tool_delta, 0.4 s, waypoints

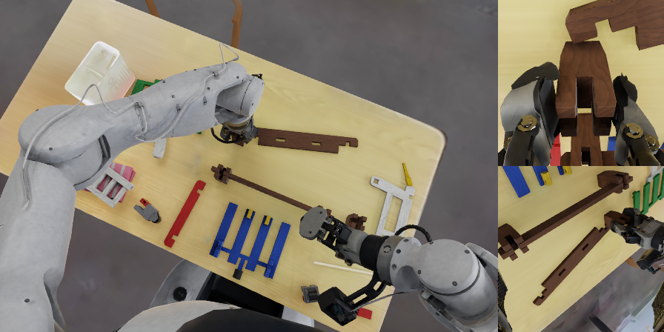R 132 677 27, -60 76 25, -62 -64 45, 120. L -24 870 293, 2 100 -3, 92 -3 -39, 37. Camera 920, 0 97 24, 100 0 0

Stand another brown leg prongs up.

R500500500499501501501 L500500502500500500464
